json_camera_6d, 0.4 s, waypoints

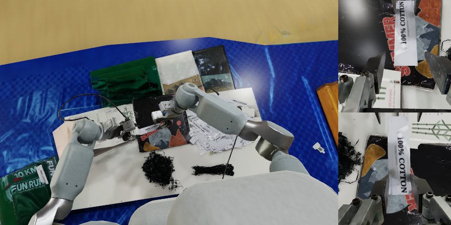R -64 71 1075, -47 47 75, -36 -88 33, 30. L -144 91 1051, 59 6 80, 35 88 -32, 51. Camera 1190, 0 -35 -94
{"right": {"position": [-0.064, 0.071, 1.075], "rotation": [-0.807, 0.114, -0.580, -0.358, -0.875, 0.325], "gripper": 0.030}, "left": {"position": [-0.144, 0.091, 1.051], "rotation": [0.723, -0.474, -0.503, 0.351, 0.879, -0.322], "gripper": 0.051}}

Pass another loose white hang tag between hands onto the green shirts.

{"right": {"position": [-0.065, 0.072, 1.074], "rotation": [-0.808, 0.112, -0.579, -0.355, -0.876, 0.326], "gripper": 0.024}, "left": {"position": [-0.133, 0.093, 1.066], "rotation": [0.721, -0.481, -0.499, 0.356, 0.875, -0.330], "gripper": 0.023}}
